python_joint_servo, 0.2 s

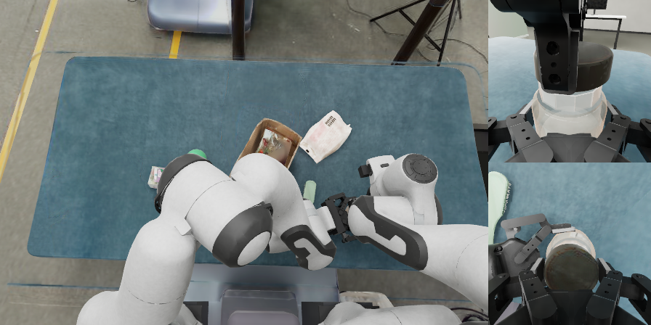R joints 10 -17 -23 -169 -14 152 -55, 322 -300 103, 0 1 -100, 19 -98 -1, 63. L joints -27 40 -25 -128 -157 127 144, 320 -303 35, 30 -91 -30, -95 -31 1, 75. Camera 73 56 1139, 34 -1 -94, 0 -100 1
right.servo_j([0.178, -0.302, -0.406, -2.948, -0.248, 2.655, -0.968])
right.gripper.move(0.063)
left.servo_j([-0.467, 0.696, -0.441, -2.241, -2.747, 2.219, 2.521])
left.gripper.move(0.075)

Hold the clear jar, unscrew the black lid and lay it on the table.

right.servo_j([0.143, -0.387, -0.412, -2.935, -0.271, 2.559, -0.991])
right.gripper.move(0.023)
left.gripper.move(0.035)
